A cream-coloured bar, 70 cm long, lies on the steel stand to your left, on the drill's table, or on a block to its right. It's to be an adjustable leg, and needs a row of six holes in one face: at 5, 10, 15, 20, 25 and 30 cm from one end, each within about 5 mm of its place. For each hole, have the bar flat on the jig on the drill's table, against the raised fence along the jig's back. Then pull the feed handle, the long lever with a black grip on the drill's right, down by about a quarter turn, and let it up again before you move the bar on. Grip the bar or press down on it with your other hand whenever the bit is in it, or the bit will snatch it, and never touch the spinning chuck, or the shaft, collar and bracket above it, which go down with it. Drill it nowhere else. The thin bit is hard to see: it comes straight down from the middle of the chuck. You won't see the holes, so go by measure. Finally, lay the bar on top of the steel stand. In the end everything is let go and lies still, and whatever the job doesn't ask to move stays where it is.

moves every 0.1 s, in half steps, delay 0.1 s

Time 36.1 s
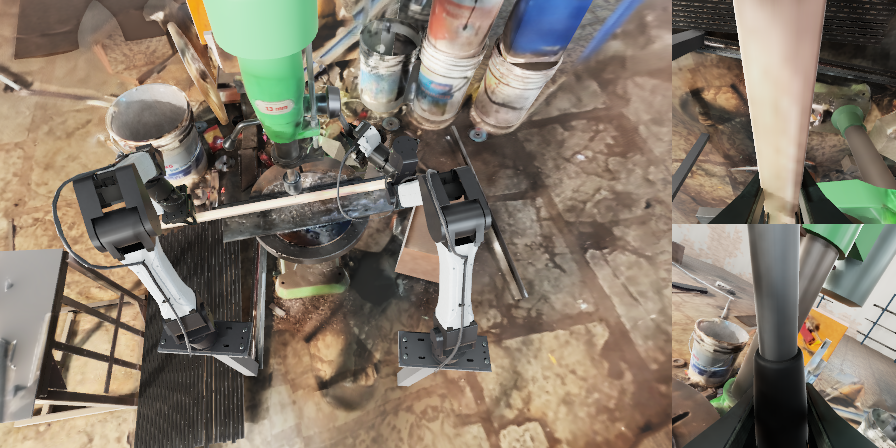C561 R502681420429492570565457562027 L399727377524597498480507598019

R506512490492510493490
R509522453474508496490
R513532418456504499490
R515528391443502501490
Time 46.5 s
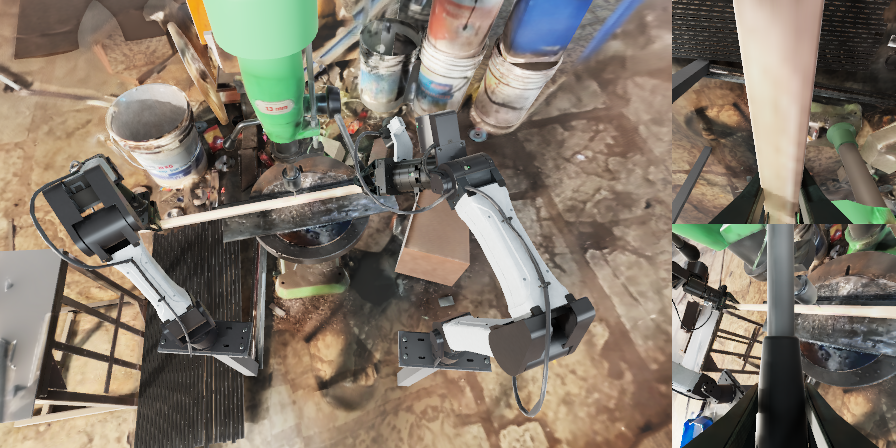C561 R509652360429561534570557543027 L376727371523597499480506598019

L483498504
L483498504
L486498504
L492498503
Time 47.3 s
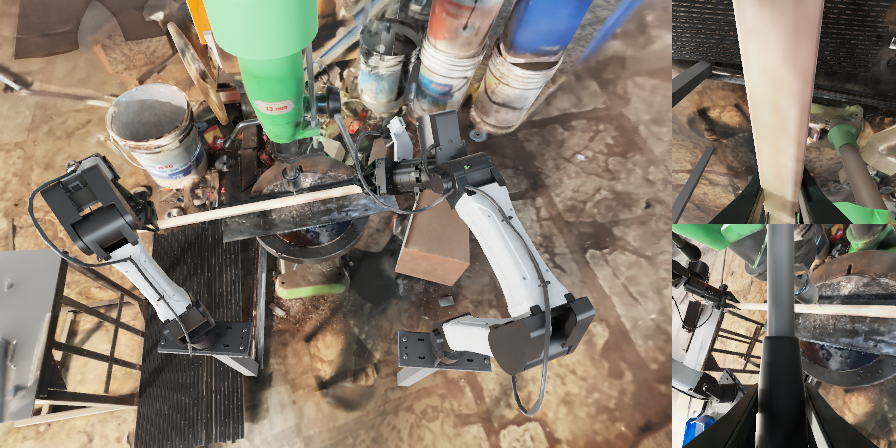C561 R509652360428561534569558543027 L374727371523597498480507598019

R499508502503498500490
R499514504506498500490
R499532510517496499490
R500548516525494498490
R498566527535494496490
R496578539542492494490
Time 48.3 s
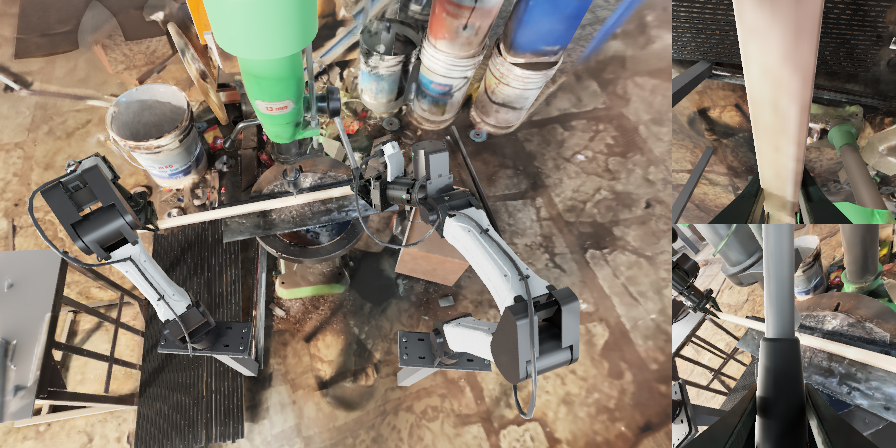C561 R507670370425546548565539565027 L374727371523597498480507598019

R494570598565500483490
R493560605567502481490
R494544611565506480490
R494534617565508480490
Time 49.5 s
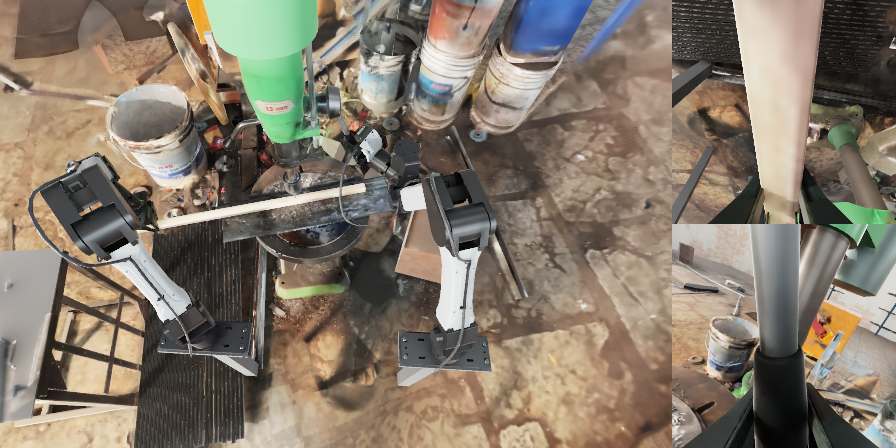C561 R502683417427496568564461567027 L374727371523597498480507598019

R503482542523520491490
R504488532517518493490
R508498509504516495490
R509506492494514495490
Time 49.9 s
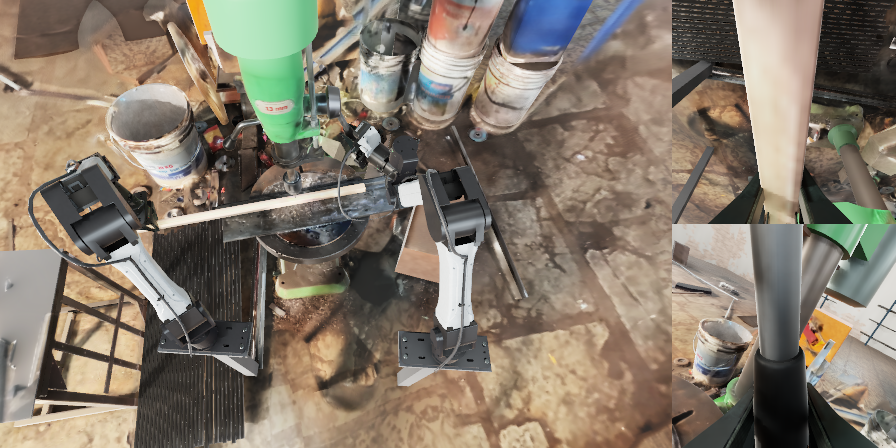C561 R502682420427493568564457564027 L374727371523597498480507598019

R512518455476512497490
R514524422460508500490
R518522397448508502490
R520514382441506504490
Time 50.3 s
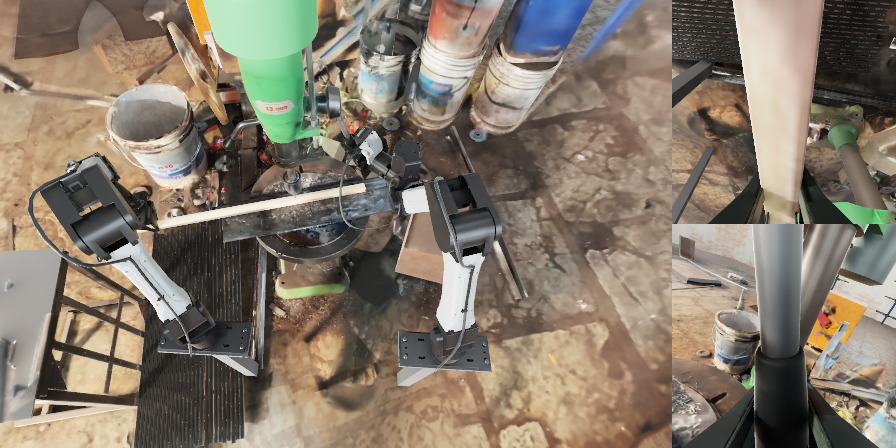C561 R503685411427506568563469571027 L374727371523597498480507598019

R519496374437508506490
R519482374437508509490
R518462378438510510490
R517448383438512510490
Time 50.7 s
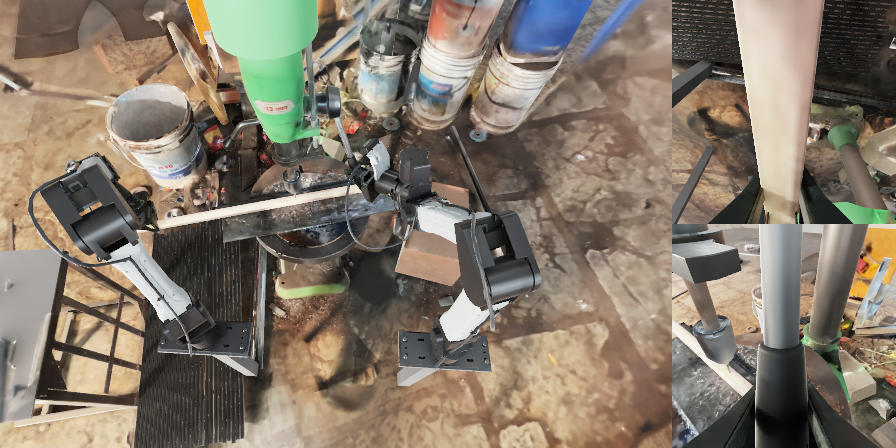C561 R505683389425530559563503578027 L374727371523597498480507598019

R515432394438514510490
R513420408442514508490
R512416425447516507490
R510412437449516506490
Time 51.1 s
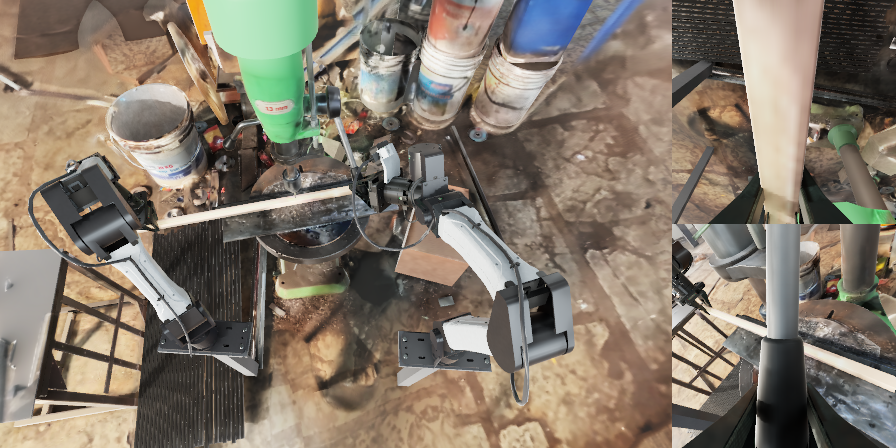C561 R507671370425548546564536568027 L374727371523597498480507598019

R508416454456516505490
R507420464461516503490
R504434477470514501490
R503448487479512500490
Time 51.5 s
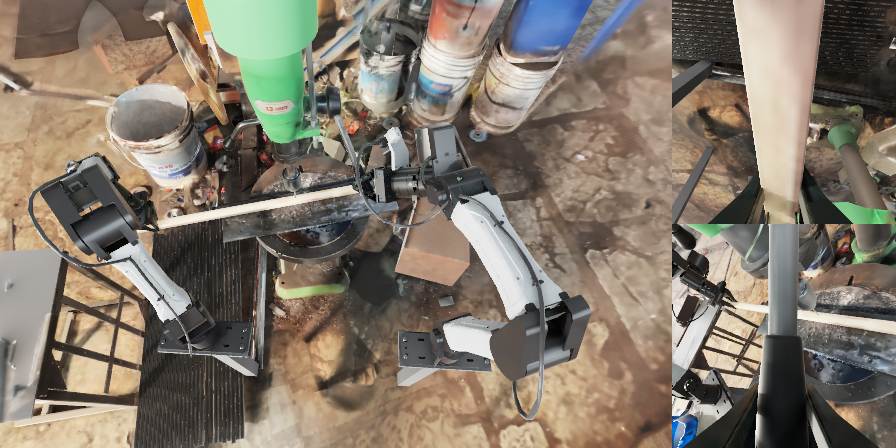C561 R508657361426557535566555551027 L374727371523597498480507598019

R503470497489510498490
R502482501497508497490
R503492503500508497490 L489500498
R502494501500508497490 L477500496
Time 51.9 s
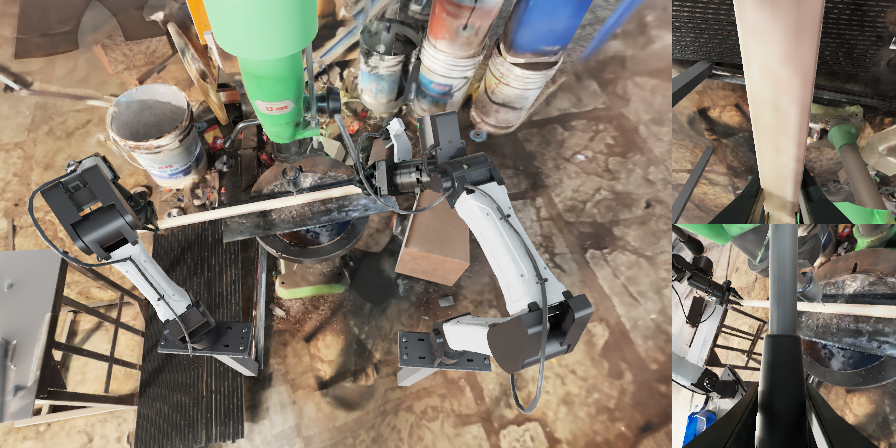C561 R508653360426560531567559546027 L374727371523597498480507598019

R502494501500508497490 L458500490
R502494501500508497490 L442500487
R502496501500506497490 L444500488
R502498501500506497490 L451502489
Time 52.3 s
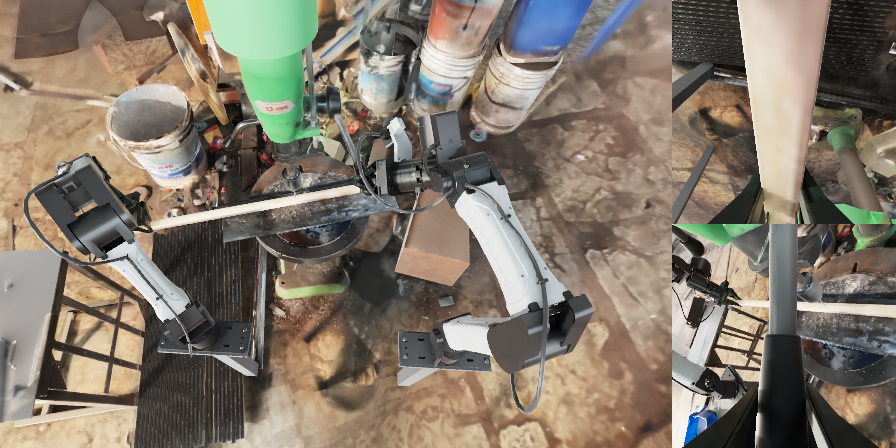C561 R508653360426560531567559545027 L368727370525597498479508597019

R502498501501506496490 L466502494
R502498501501506496490 L474502496
R503500503503506497490 L481502497
L484502497
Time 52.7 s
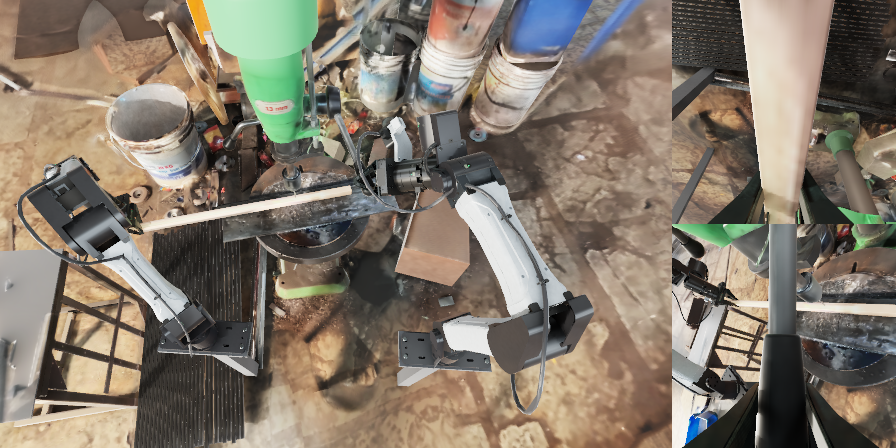C561 R508652360426560532567559544027 L364727369525597498479508597019

L487502499
L490502499
L492502501
L492502501
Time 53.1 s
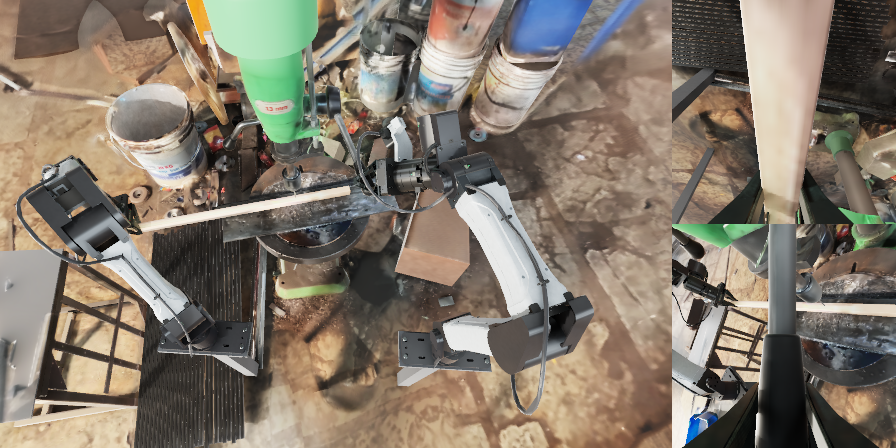C561 R508652360427560532568559544027 L363727369525597498478508597019

L493502499
L493502499
L493502499
L493502499
L493502499
L493502499
L496502499
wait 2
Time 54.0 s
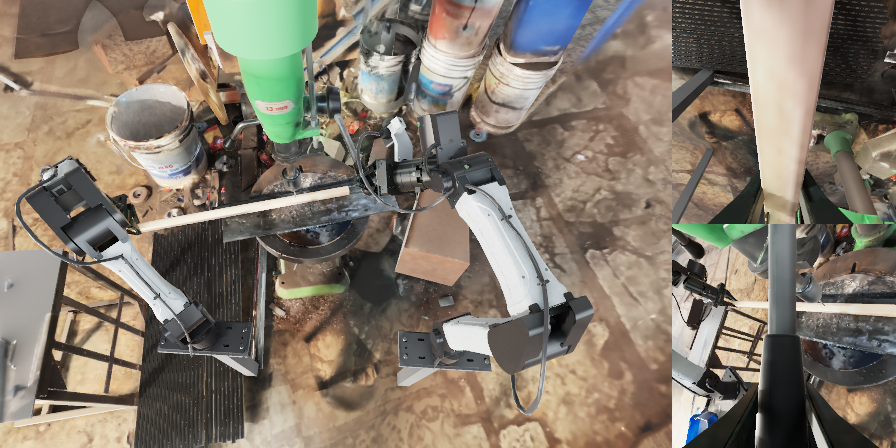C561 R508652360427560532568559544027 L362727368525597499478507597019

R502510504505502497490
R502516507508502497490
R499534513517500496490
R500548518525498495490
R499568531538496493490
R497584543545492491490
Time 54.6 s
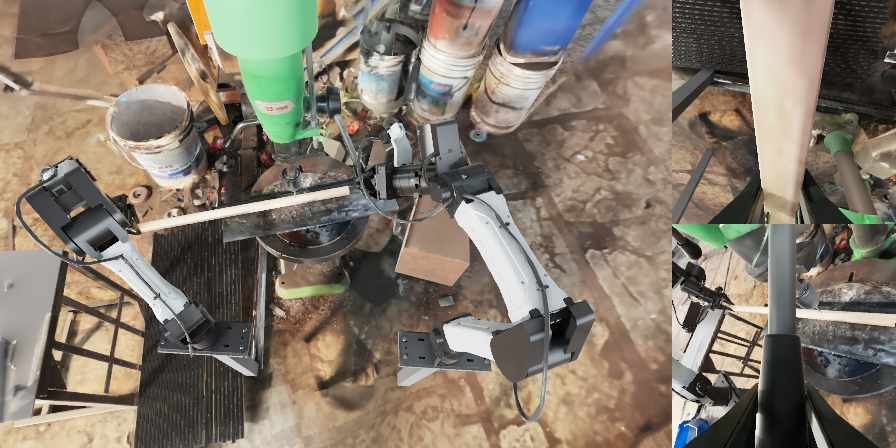C561 R508656361426556537567556549027 L362727368525597499478507597019

R496594557550492488490
R495594567554490486490
R495588583560492483490
R494584593564494481490
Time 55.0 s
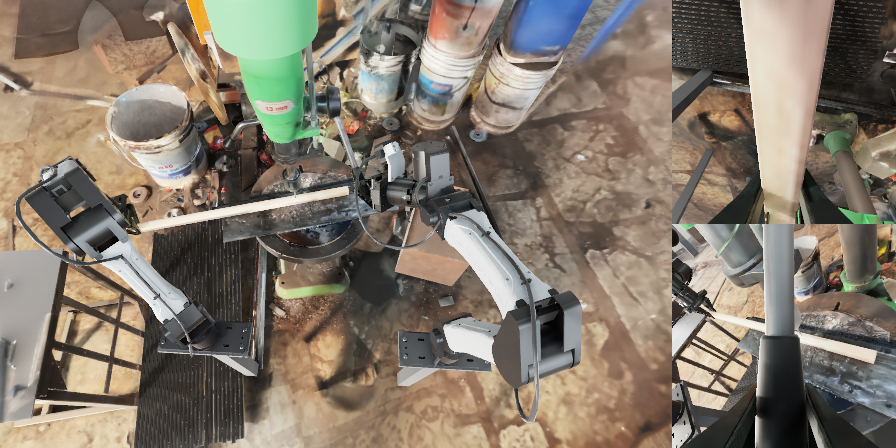C561 R507670369426546548566539564027 L362727369525597499479507597019

R494570601567496481490
R493558605568498482490
R494544611570500481490
R494532614570502481490
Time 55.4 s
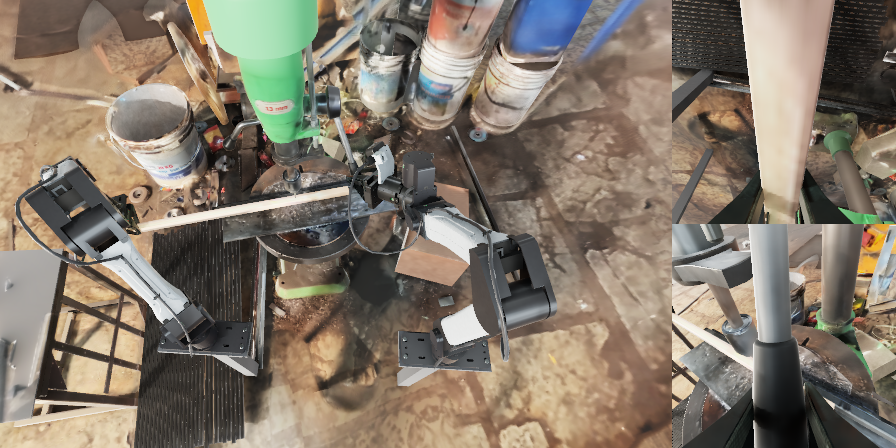C561 R505682386426531560566512575027 L362727369525597499479507597019

R494516617569504478490
R495506625571506477490
R495492622569510478490
R495482615568512480490
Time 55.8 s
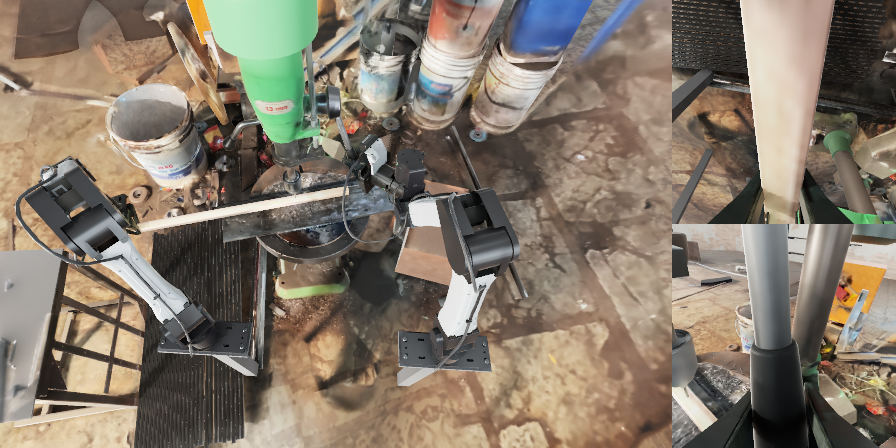C561 R504685404427512567566484574027 L362727369525597499479506597019

R497476598560514480490
R500472585553514482490
R502474565543514484490
R502476552539514486490
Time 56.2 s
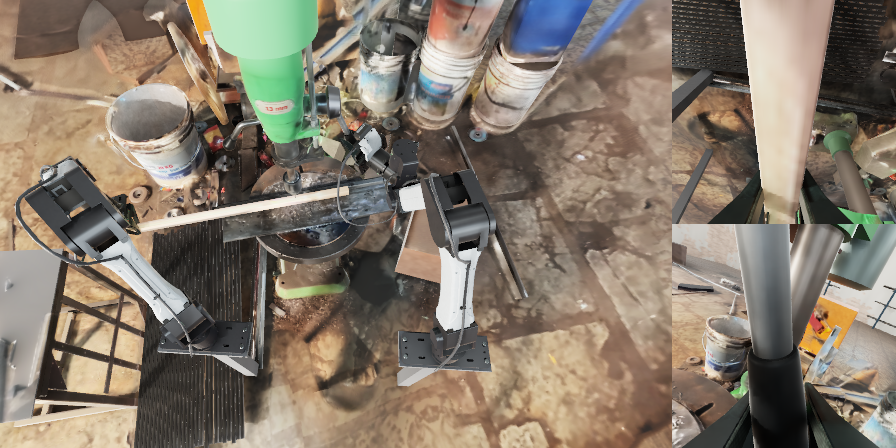C561 R502683418429497570566464566027 L362727369525597499479506597019

R504484535529512488490
R506488524523512488490
R507498501509510489490
R509508484501508490490
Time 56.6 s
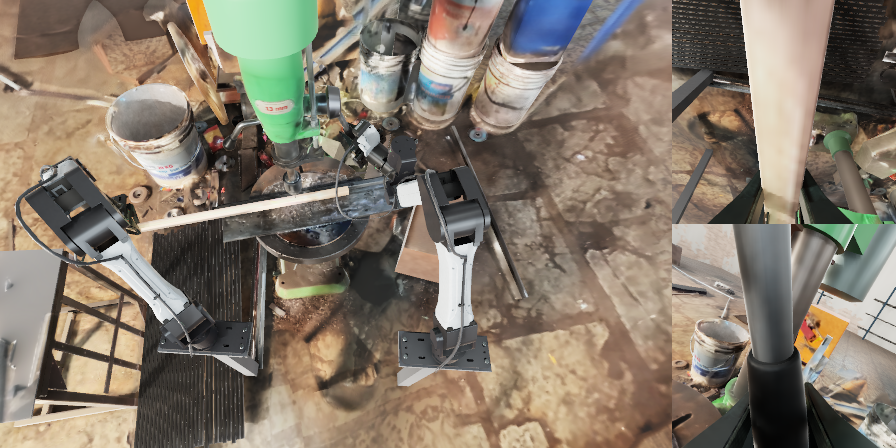C561 R502682421430493571567460563027 L362727369525597499479506597019

R513518448481504491490
R517526417466502494490
R518522388453500499490
R521512375448498502490
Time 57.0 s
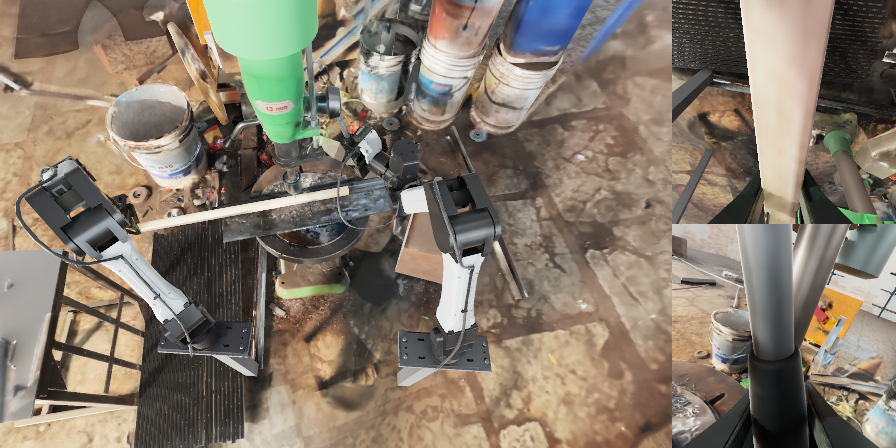C561 R503685412429507570566472570027 L362727369525597499479506597019

R520494367442498506490
R520480367441500507490
R519460371441502510490
R518446378443504511490
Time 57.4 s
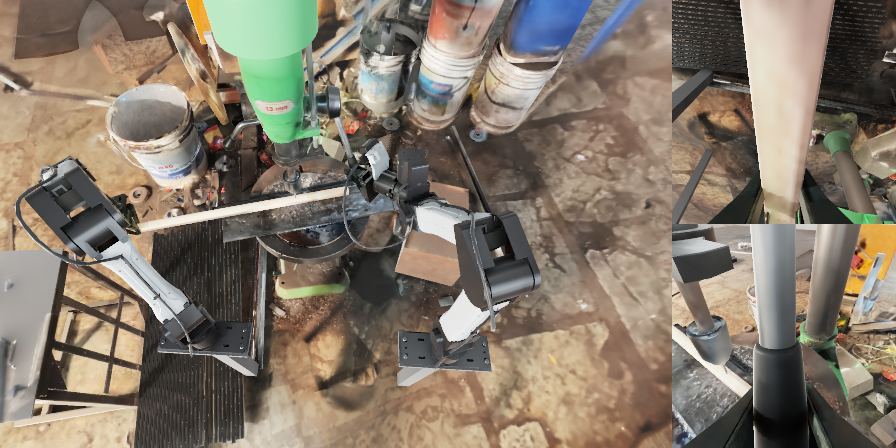C561 R505683389428532561566504575027 L362727369525597499479506597019

R518430391444506512490
R514420404443508511490
R512414425447510509490
R510412437451510508490
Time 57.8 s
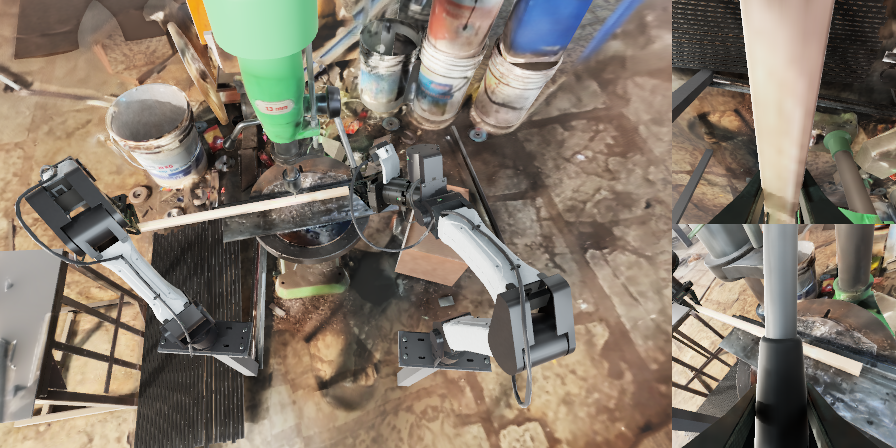C561 R507671370427549548567535566027 L362727369525597499479506597019

R508418454457510507490
R506424466462510507490
R506438478472510505490
R503452487479508503490
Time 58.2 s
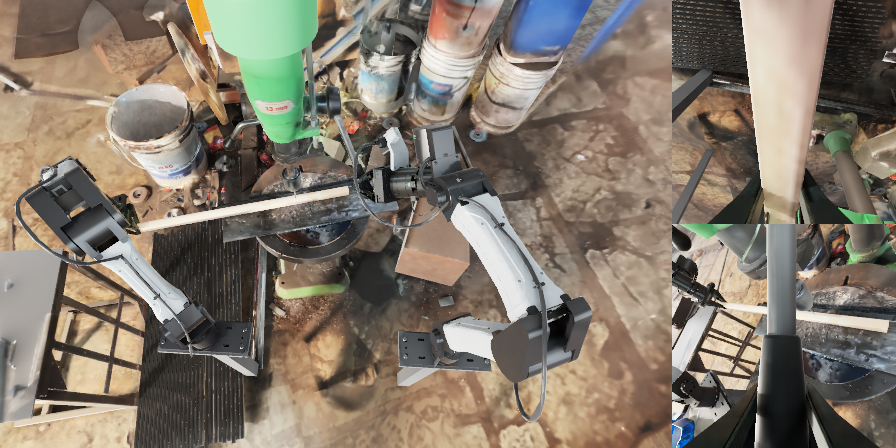C561 R508657361428558537568553550028 L362727369525597499479506597019

R501472496489504504490
R502488501
L489500498
L477500496
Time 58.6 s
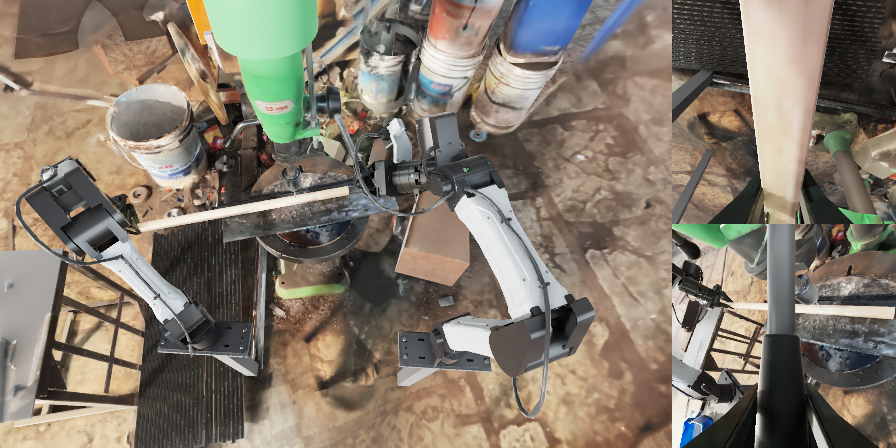C561 R508653360428560534569557544027 L362727369525597499479506598019

L458500490
L444496486
L445496481
L453496483
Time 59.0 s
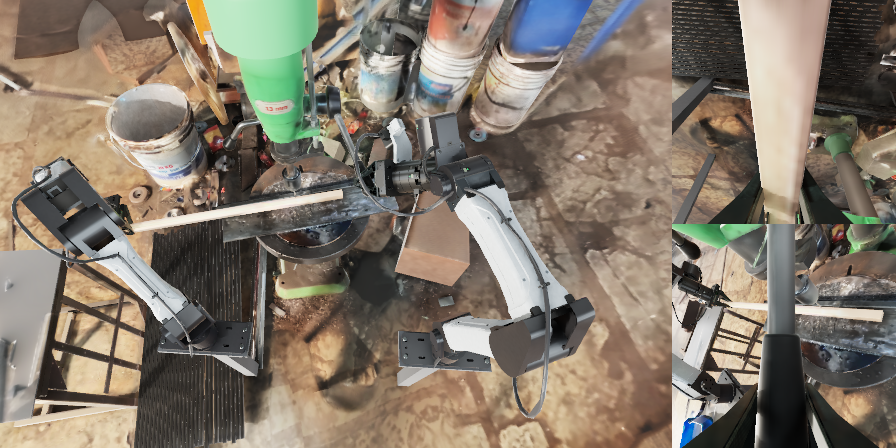C561 R508653360428560534569557544027 L356728368524597499481506598019

L471496485
L481496489498496496490
L488496490498494496490
L492496491498494496490
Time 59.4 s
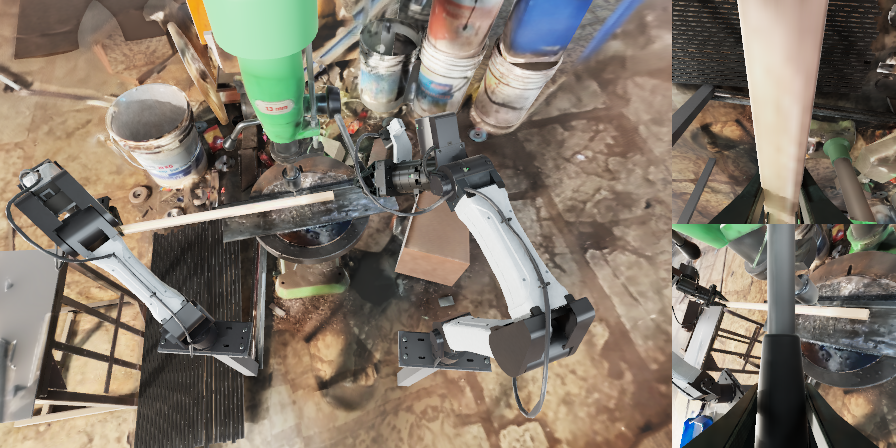C561 R508653360428560534569557544027 L350728367523597499481505598019

L497496492498494496490
L499496492498494496490
L499496492498494496490
L501496490498494496490
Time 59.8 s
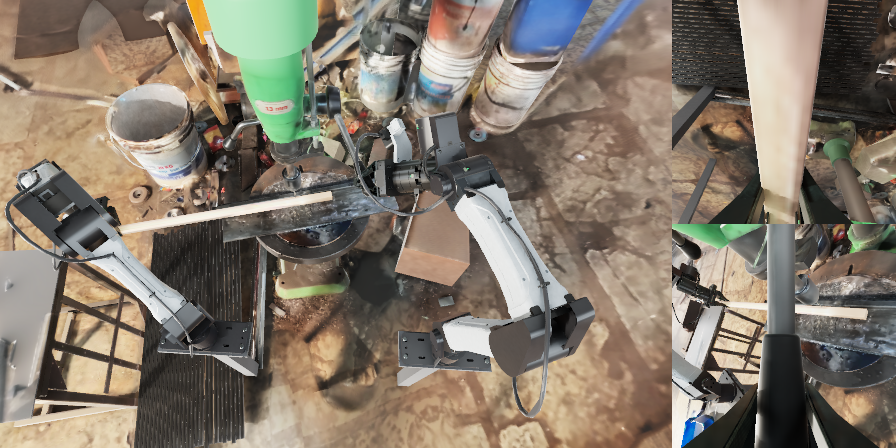C561 R508653360428560534569558544027 L349728367523597499481505598019

L501496490498494496490
L501496493498494496490
L504498495
L507500498
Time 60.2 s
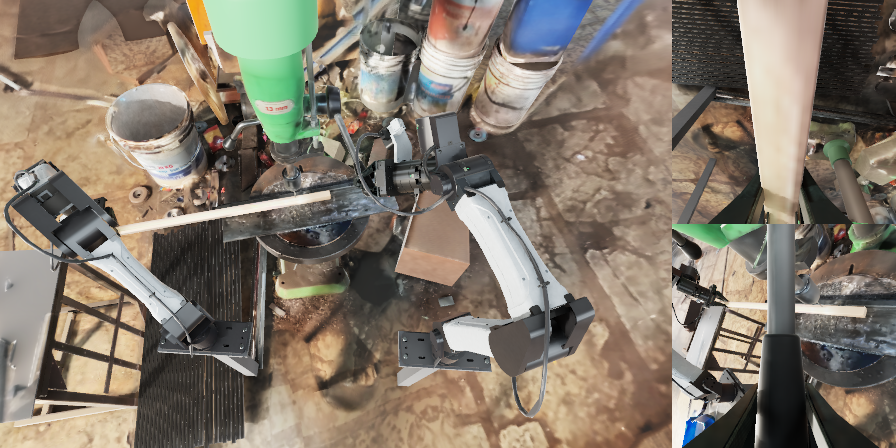C561 R508653360427560534568558544027 L348727366523597499480506598019

L508500499
L507500501
L507502501
L506502502
L506502502
L506502502
L506500502
L506500502
L505500504
L509500505
L512500505
L515500505
L519500506
L519500506
L517500504
L516500503
L517502502
L514500502
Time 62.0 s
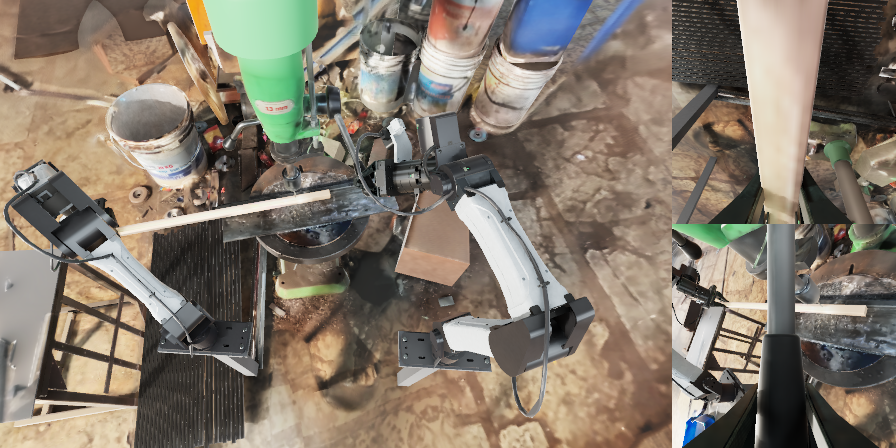C561 R508653360427560533568558544027 L349728366524597498480507598019

L511496502
L511496502
L509496502
L506496502
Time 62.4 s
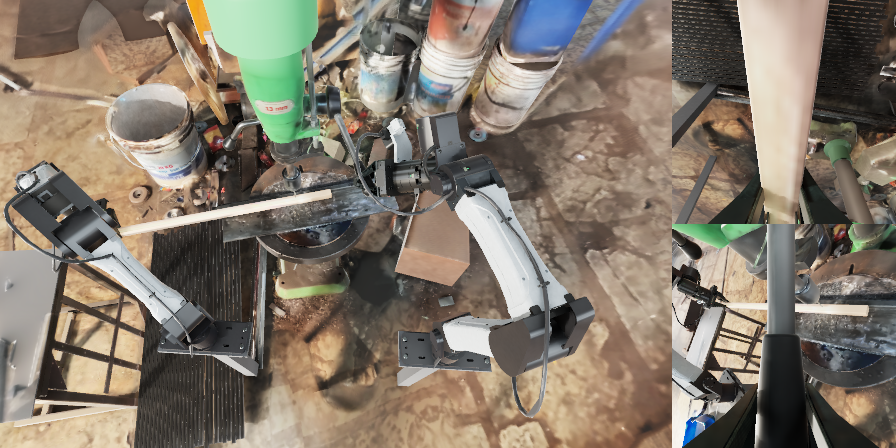C561 R508653360427560533568558544027 L350728366524597498479507598019

L503496503
L502496501
L502496501
L502496501
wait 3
R500506503504500498490
R499512504507500498490
R501530511515498497490
R500546518524496497490
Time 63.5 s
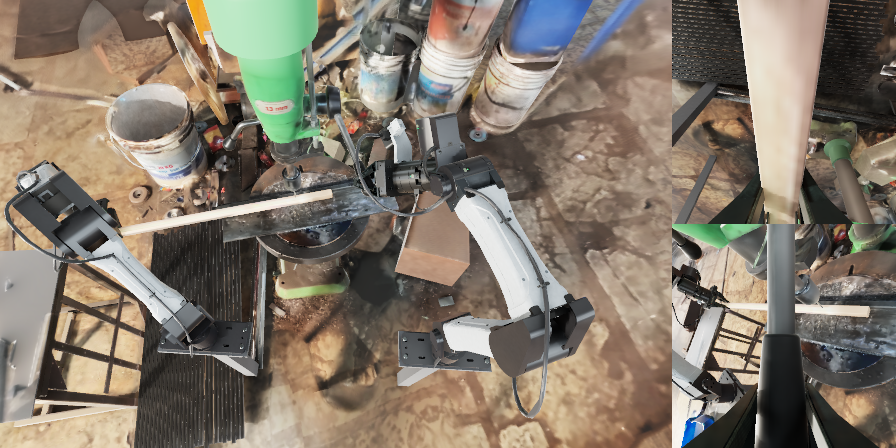C561 R508654360427559534568558545027 L350728366524597498479507598019

R498564530535494493490
R497576540542492491490
R497584553549492489490
R496584563553494488490
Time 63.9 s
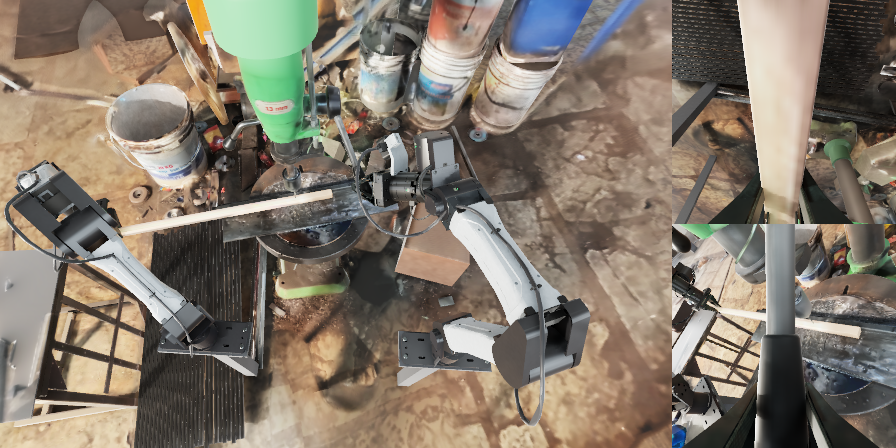C561 R508663364426552542566549557027 L350728366524597498479507598019

R496580578558494484490
R495578588563496483490
R494568601565498483490
R496558605567502481490
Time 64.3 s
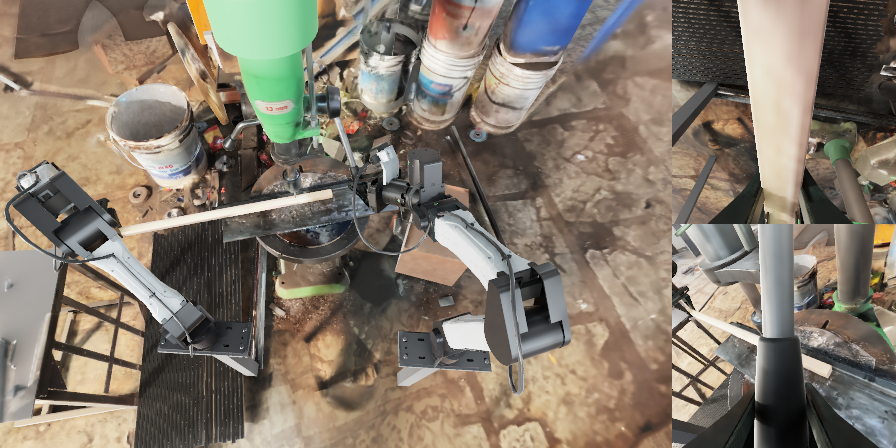C561 R506677377424538553564526572027 L350728366524597498479507598019

R495544612568504480490
R495532615568508480490
R493516621567510478490
R494506629568514477490
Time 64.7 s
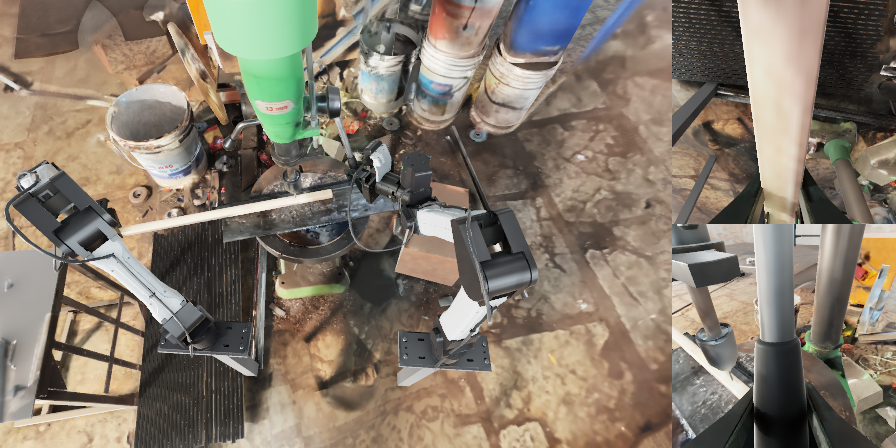C561 R505684391424522561563502578027 L350728366524597498479507598019

R495492628568516477490
R495482622565518480490
R496474605557520483490
R499470592551520486490
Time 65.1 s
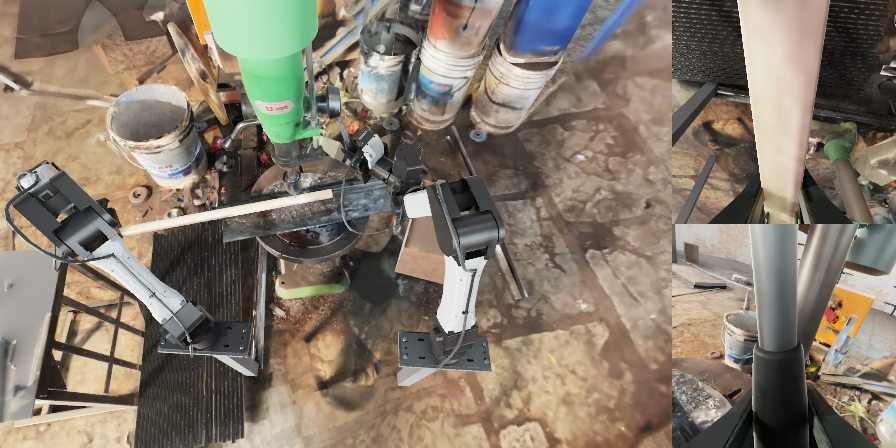C561 R503685411426503568564470571027 L350728366524597498479507598019

R502472571540520487490
R503474558533518489490
R504480541523518491490
R507484532519516493490
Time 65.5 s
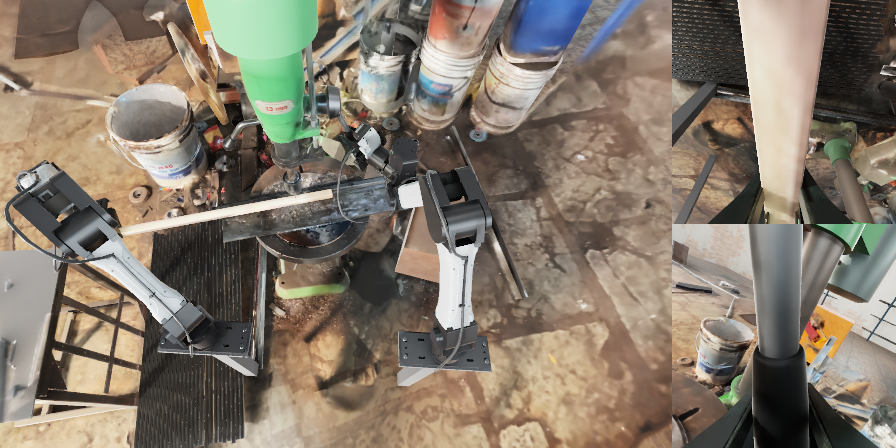C561 R502683419428494569565458564027 L350728366524597498479507598019

R508494509507514492490
R509502492497512495490
R512514455477510496490
R516522424462506498490
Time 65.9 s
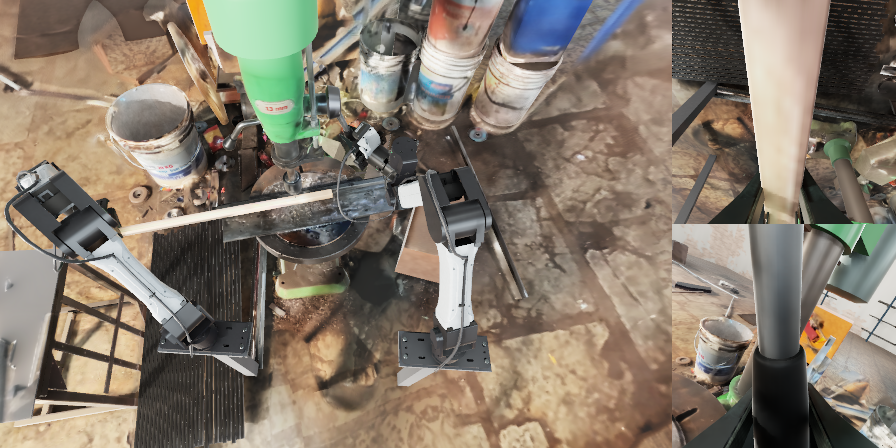C561 R502683418428496569564460565027 L350728366524597498479507598019

R518518397449504501490
R518510381444504504490
R519492374438504507490
R521478372440506509490
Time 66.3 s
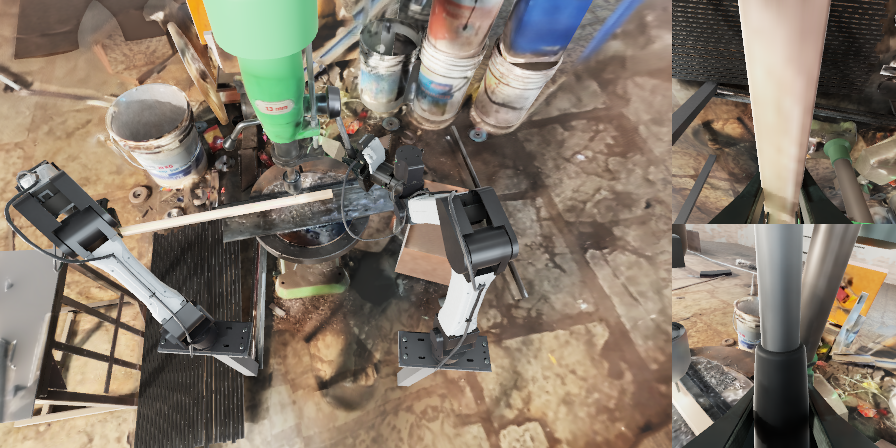C561 R504686400427519565564486576027 L350728366524597498479507598019

R520458377438508510490
R518446381438510510490
R517430395441512510490
R515420410442514508490
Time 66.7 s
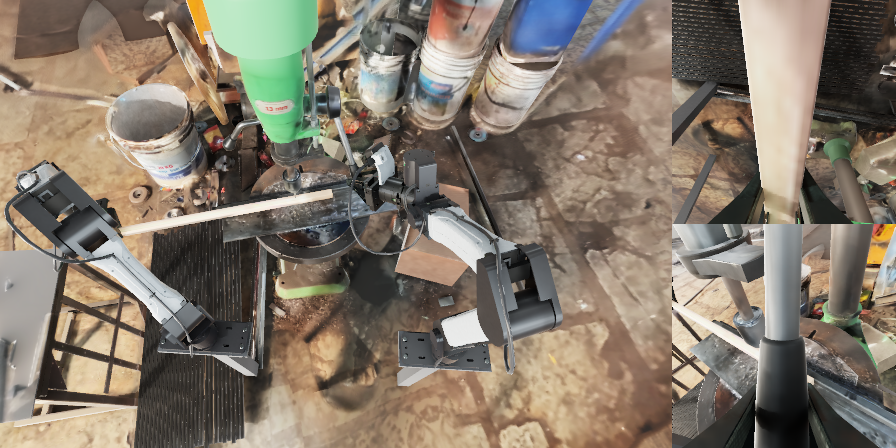C561 R506678378425540553564521574027 L350728366524597498479507597019

R512416428447514507490
R510414440449516506490
R510418455456516505490
R507420464461516503490
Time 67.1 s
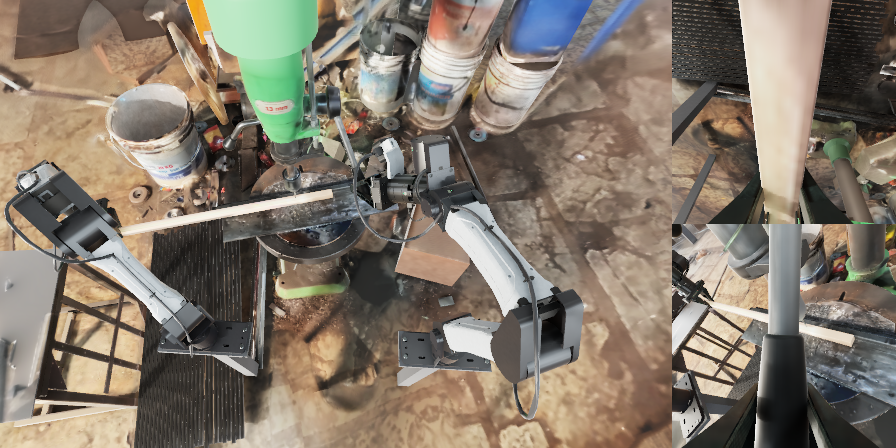C561 R508664365426554540566546560027 L350727366525597498479507597019

R506434478469514502490
R503448487476512500490
R503470497487510499490
R502484501494508500490
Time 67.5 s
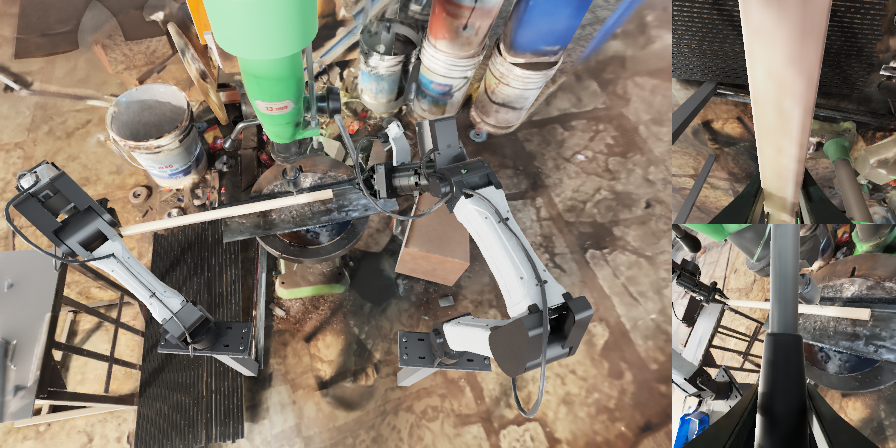C561 R508654360426559533567557547027 L350727366525597498479507597019

R503494503498508499490 L487500497
R503494503498506499490 L474500496
R503496503498506499490 L454500495
R503494503498506499490 L433502492
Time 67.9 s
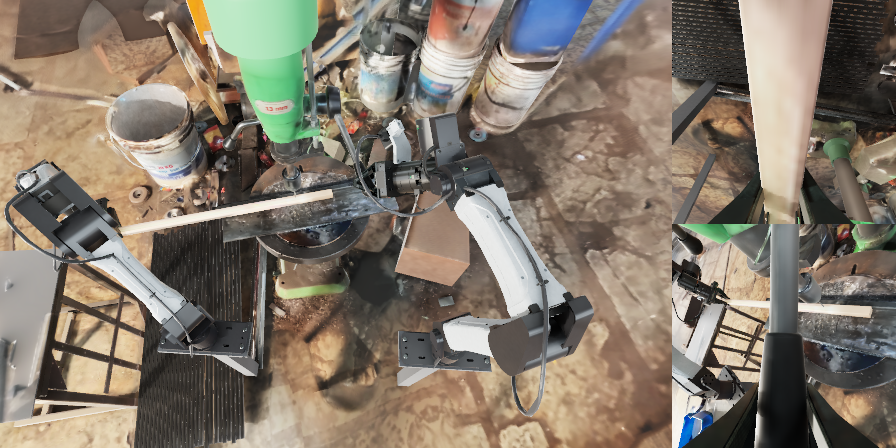C561 R508654360427560532567558547027 L350726366525597498479507597019

R503496503498506499490 L425514488
R503496503498506499490 L425530485499504504490
L437536487497506503490
L445534490496506505490
